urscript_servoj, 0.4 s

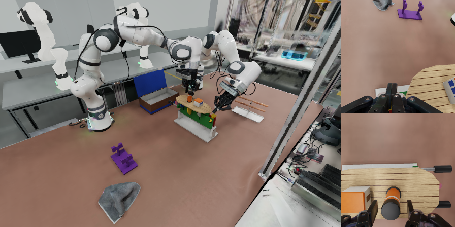R joints 39 20 17 -94 -7 112 145, 386 3 270, 1 0 -100, -100 -7 -1, 50. L joints -23 45 -12 -70 -38 118 78, 601 9 224, -22 -63 -74, -97 10 21, 0. Camera 1050 -716 775, -63 52 -58, 64 77 0
servoj([0.6814, 0.3448, 0.2926, -1.6405, -0.1271, 1.9618, 2.5279]) # right
rq_move(106) # right
servoj([-0.3931, 0.7769, -0.2147, -1.2191, -0.6564, 2.0552, 1.3661]) # left
rq_move(254) # left

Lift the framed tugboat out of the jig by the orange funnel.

servoj([0.6828, 0.3752, 0.2904, -1.6640, -0.1360, 2.0101, 2.5375]) # right
rq_move(105) # right
rq_move(255) # left
